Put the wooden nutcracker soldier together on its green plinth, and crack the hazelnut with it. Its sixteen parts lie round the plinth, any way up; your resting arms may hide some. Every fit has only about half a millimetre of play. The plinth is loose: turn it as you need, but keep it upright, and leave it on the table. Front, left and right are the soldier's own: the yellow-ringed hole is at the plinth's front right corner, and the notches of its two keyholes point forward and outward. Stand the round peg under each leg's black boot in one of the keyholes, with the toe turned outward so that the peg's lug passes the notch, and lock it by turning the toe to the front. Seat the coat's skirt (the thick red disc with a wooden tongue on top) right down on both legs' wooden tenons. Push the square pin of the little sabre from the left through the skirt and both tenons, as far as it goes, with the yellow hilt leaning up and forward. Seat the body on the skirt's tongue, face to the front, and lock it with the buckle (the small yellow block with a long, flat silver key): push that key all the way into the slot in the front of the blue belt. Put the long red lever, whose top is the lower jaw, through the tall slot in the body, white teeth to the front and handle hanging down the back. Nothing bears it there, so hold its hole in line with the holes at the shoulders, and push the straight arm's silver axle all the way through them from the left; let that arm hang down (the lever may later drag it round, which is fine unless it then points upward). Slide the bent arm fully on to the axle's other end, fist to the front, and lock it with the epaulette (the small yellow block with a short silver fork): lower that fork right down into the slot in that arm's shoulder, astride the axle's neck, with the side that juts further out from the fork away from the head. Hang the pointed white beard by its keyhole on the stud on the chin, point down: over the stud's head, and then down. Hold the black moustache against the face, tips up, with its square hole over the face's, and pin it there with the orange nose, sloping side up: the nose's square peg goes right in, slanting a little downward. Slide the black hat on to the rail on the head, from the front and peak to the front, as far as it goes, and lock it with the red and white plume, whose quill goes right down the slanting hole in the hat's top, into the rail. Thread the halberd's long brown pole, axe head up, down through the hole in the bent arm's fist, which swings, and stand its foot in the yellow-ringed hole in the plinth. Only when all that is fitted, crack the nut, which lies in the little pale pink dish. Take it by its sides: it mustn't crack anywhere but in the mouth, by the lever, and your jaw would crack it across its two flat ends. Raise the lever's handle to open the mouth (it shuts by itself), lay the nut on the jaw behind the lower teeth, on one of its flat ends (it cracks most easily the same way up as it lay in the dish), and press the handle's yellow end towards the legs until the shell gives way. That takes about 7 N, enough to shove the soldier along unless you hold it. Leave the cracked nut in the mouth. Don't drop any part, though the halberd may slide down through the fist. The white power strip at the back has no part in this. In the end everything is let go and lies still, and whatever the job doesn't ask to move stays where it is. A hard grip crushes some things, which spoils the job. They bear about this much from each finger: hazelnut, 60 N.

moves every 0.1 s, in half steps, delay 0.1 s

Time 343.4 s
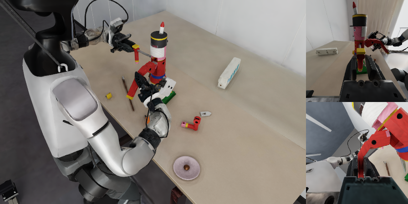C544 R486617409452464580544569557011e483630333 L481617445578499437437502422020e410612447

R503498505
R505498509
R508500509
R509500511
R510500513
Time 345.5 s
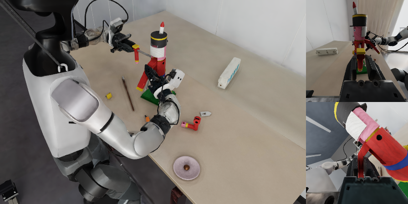C544 R493617420452464580543569557011e490628345 L481617445578499437437502422020e410612447

R504498502
hold
hold
hold
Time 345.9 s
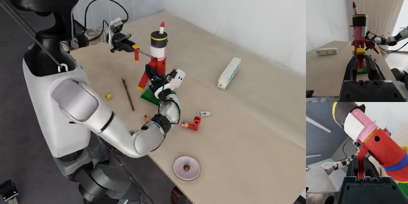C544 R494617420452464580543570557011e490627346 L481617445578499437437502422020e410612447

hold
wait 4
L498500497
L497500495500496500490
L494500490500494500490
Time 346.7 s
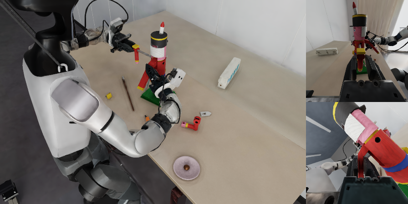C544 R494616420452464580544569558011e490627346 L481617445578499437437502422020e409612447

L495498487500490500490
L497496490502494499490
L498494492501496497490
L499496494499496498490
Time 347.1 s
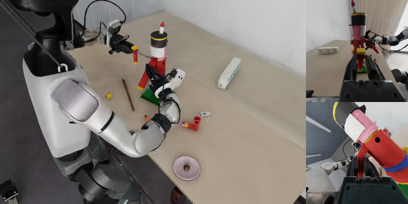C544 R494616420452464580544569558011e490627346 L480617443580500441441502420020e405611446

L497498495
hold
hold
hold
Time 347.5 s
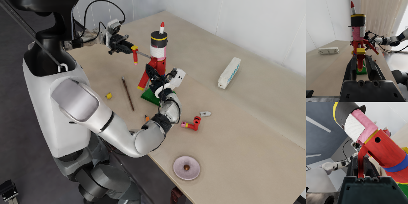C544 R494616420452464580544569558011e490627346 L480617442581500441441503419020e405611446

hold
hold
hold
hold
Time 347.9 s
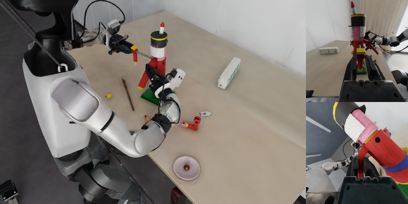C544 R494616420452464580544569558011e490627346 L479617442581499442442502419020e404611446

L502500499
L503500498
L504500495503500501490
L506502494
L506502494
L502504496
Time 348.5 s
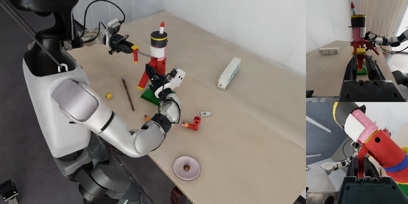C544 R494616420452464580544569558011e490627346 L480616442582499442442503418020e404611446

L501506495
L501506497
L501506497
L502506499
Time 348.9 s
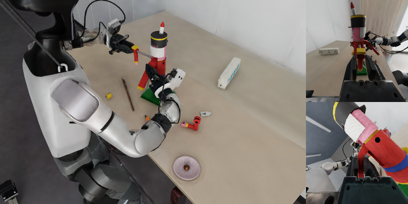C544 R494616420452464580544569558011e490627346 L480616442581500442442503419020e404611446

hold
hold
hold
hold
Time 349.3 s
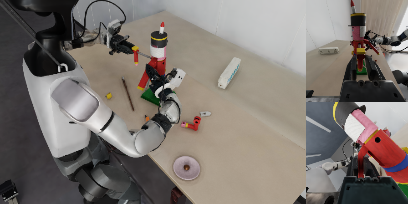C544 R494616420452464580544569558011e490627346 L480617442581500442442503419019e405611446

hold
L501500497
L502500496
L504500495
L506500494
L508498493
L509500492
L512500488
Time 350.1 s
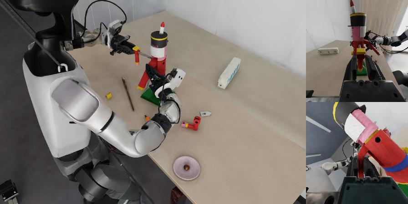C544 R494616420452464580544569558011e490627346 L482617441581500442442503419019e405612446

L512502488
L514502487
L515502489
L515502489
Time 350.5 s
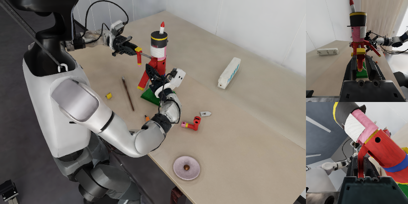C544 R494616420452464580544569558011e490627346 L484617439581500442442503419019e407612446

L512502488
L513502490
L515502489
L515502489
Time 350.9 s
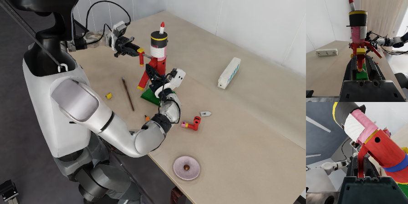C544 R494616420452464580544569557011e490627346 L486617437581500442442503419019e408613446

L515502489
L515502489
L515502489
L513502490
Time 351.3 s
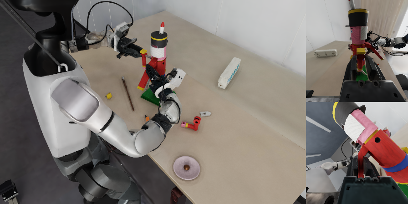C544 R494616420452464580544569557011e490627346 L489617435581500441441503419019e410613446

L515502489
L515502489
L515500489
L513502490
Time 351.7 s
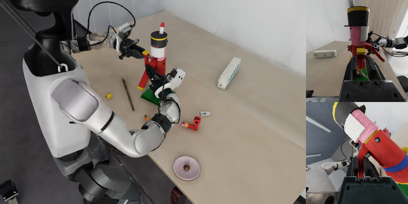C544 R494616420452464580544569557011e490627346 L491617433581500441441503419019e411614446

L515502489
L515502489
L515500489
L513500490
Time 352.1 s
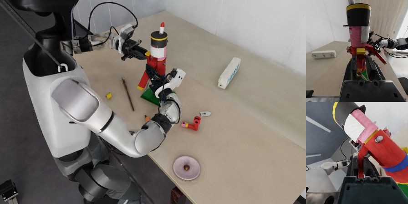C544 R494616420452464580544569557011e490627346 L493617432581500441441503419019e413615446

L511502491
L508502493
L504502495
L502502496
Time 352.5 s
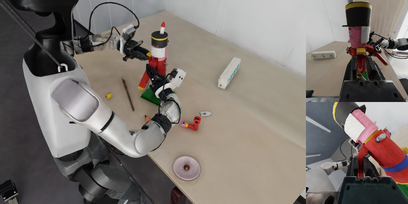C544 R494616420452464580544569557011e490627346 L494617431581500442442503419019e414615446

L502502496
L502502496
L502502496
L502502496
L502502496
L502502496
L502502496
R497502502500498500515 L502502496
R497502502500498500515 L502502496
R498502501500500500511 L501500497
R504506500 L501502497
